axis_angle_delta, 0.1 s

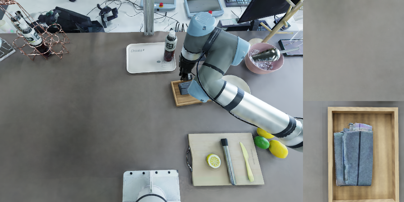R 551 -167 163, 0 0 -100, -99 -14 0, 23. L 466 835 228, -1 11 -99, -1 -99 -11, 88. Camera 175 -4 810, 36 -1 -93, -2 -100 0

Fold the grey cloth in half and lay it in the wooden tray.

right position: 0.0 0.1 0.0; rotation: 0.34 -0.55 0.76 0.2
